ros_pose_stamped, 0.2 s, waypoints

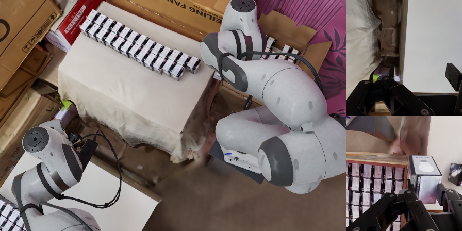R 192 -488 175, -6 15 -99, 99 11 -4, 32. L 478 67 176, -1 3 -100, -8 100 4, 73. Camera 124 -16 1362, 11 -18 -98, -86 -51 0
right_pose: {position: {x: 0.1925, y: -0.4882, z: 0.1754}, orientation: {x: -0.666, y: -0.741, z: -0.038, w: 0.071}}
right_gripper: {position: 0.0322}
left_pose: {position: {x: 0.4776, y: 0.0666, z: 0.1758}, orientation: {x: 0.041, y: -0.999, z: -0.018, w: 0.003}}
left_gripper: {position: 0.0726}

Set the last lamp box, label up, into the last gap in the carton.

right_pose: {position: {x: 0.1718, y: -0.5130, z: 0.1674}, orientation: {x: -0.669, y: -0.738, z: -0.042, w: 0.075}}
right_gripper: {position: 0.0326}
left_pose: {position: {x: 0.4774, y: 0.0665, z: 0.1756}, orientation: {x: 0.042, y: -0.999, z: -0.017, w: 0.002}}
left_gripper: {position: 0.0716}
